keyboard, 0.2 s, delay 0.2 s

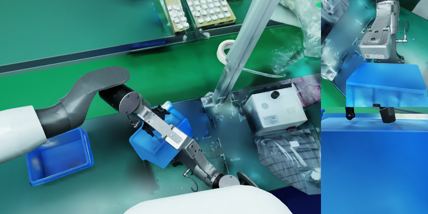R 34 816 237, -66 41 62, 68 0 73, 44. L 2 691 276, 38 92 7, -59 30 -75, 0. Camera 833, 0 90 44, 100 0 0

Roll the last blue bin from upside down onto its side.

R> d7 s6 L> d6 r3 s5
